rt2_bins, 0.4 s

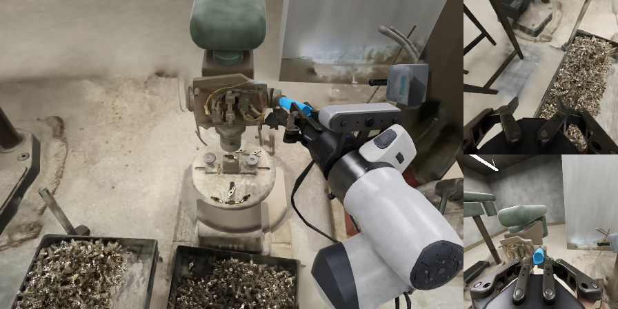R 406 -318 824, 97 -13 -19, -16 -97 -16, 22. L 342 535 372, 45 -1 -89, 3 -100 2, 88. Camera 15 -9 1259, 60 -26 -76, -40 -92 0

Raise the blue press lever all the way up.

0 127 129 127 127 129 128 94 128 128 128 128 128 128 0
